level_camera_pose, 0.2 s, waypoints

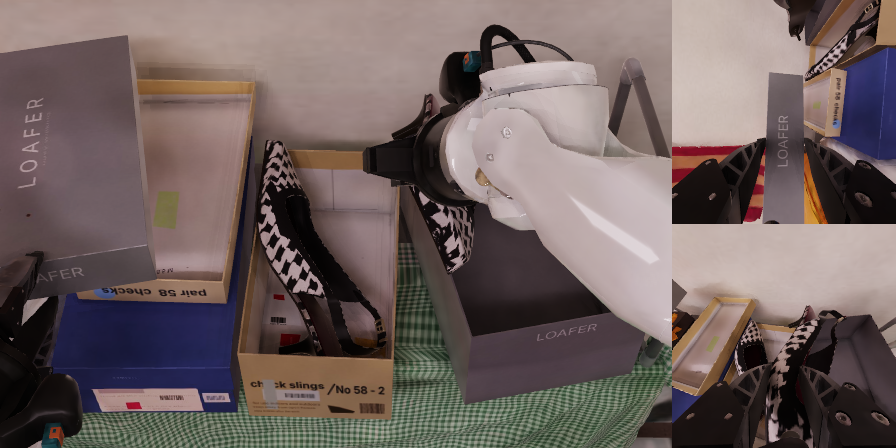R 75 706 555, -24 80 55, 97 17 17, 31. L -240 678 417, 17 26 95, 6 96 -27, 45. Camera 908, 0 82 58, 100 0 0
R519677389476580555597517517031 L440670354517526595506596473045

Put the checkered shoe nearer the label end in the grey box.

R530677390469577555594532509000 L440670354517526595506596473000
